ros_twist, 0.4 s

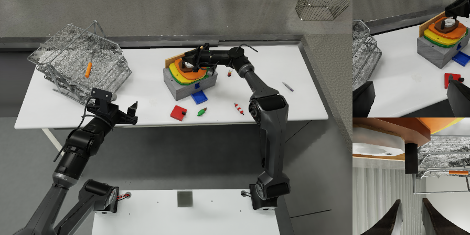R 533 -21 211, 39 85 -35, -91 41 0, 20. L 252 207 293, 84 -27 -46, -32 -95 -2, 83. Camera -141 47 895, 49 -2 -87, -3 -100 1

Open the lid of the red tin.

right_twist: {linear: {x: -0.041, y: -0.005, z: 0.015}, angular: {x: -0.26, y: -0.14, z: -0.14}}
right_gripper: {position: 0.030}
left_twist: {linear: {x: 0.000, y: 0.000, z: 0.000}, angular: {x: 0.00, y: 0.00, z: 0.00}}
left_gripper: {position: 0.084}
